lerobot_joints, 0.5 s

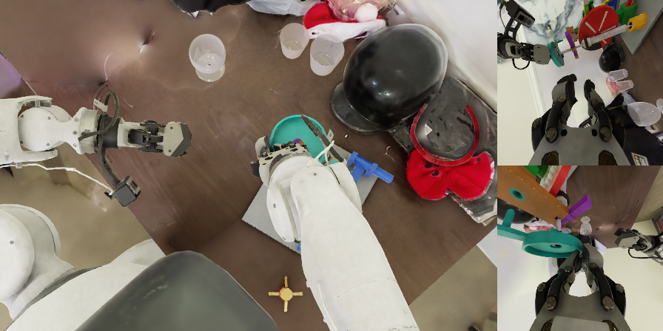R joints 62 -88 -40 -103 -124 -1 -32, 366 100 328, 20 41 -89, -89 45 1, 4. L joints -19 19 60 -123 149 41 7, 290 237 240, 63 -77 -7, 19 24 -95, 13. Camera 203 -3 1264, 13 12 -98, 69 -72 0
{"right_j1.pos": 62.1, "right_j2.pos": -87.6, "right_j3.pos": -39.8, "right_j4.pos": -102.8, "right_j5.pos": -124.3, "right_j6.pos": -1.2, "right_j7.pos": -32.0, "right_grip.pos": 3, "left_j1.pos": -18.6, "left_j2.pos": 19.0, "left_j3.pos": 60.3, "left_j4.pos": -122.9, "left_j5.pos": 149.0, "left_j6.pos": 40.8, "left_j7.pos": 6.9, "left_grip.pos": 11}

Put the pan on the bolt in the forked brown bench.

{"right_j1.pos": 60.3, "right_j2.pos": -88.5, "right_j3.pos": -40.9, "right_j4.pos": -103.5, "right_j5.pos": -125.3, "right_j6.pos": -1.9, "right_j7.pos": -29.2, "right_grip.pos": 0, "left_j1.pos": -18.6, "left_j2.pos": 19.0, "left_j3.pos": 60.3, "left_j4.pos": -122.9, "left_j5.pos": 149.0, "left_j6.pos": 40.8, "left_j7.pos": 6.9, "left_grip.pos": 11}
